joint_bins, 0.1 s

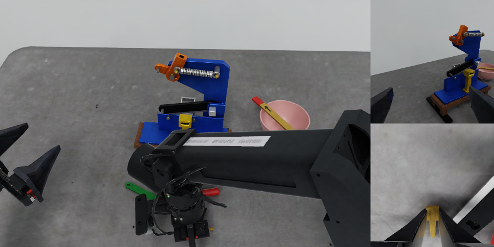R joints 53 118 83 -59 7 -43, 234 -26 13, 3 -13 -99, 99 11 2, 12. L joints 13 53 13 42 49 -1, 294 231 211, 81 -59 0, -59 -81 1, 80. Camera -39 -9 618, 67 0 -74, 0 -100 0

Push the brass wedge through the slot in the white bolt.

128 127 129 126 128 128 0 128 128 128 128 128 128 228
